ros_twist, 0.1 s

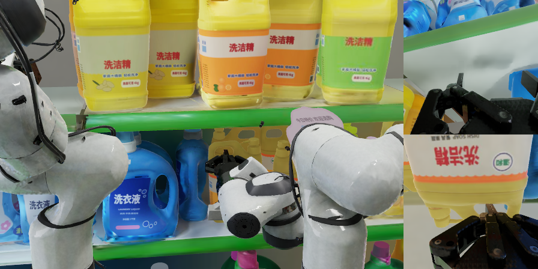R 478 -64 199, 99 10 13, -10 99 2, 0. L 351 452 385, 45 0 -89, 4 100 2, 87. Camera -826 -28 638, 96 2 -28, 2 -100 0

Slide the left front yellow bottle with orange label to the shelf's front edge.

right_twist: {linear: {x: 0.031, y: -0.005, z: -0.013}, angular: {x: 0.00, y: 0.00, z: 0.00}}
right_gripper: {position: 0.018}
left_twist: {linear: {x: 0.000, y: 0.000, z: 0.000}, angular: {x: 0.00, y: 0.00, z: 0.00}}
left_gripper: {position: 0.087}
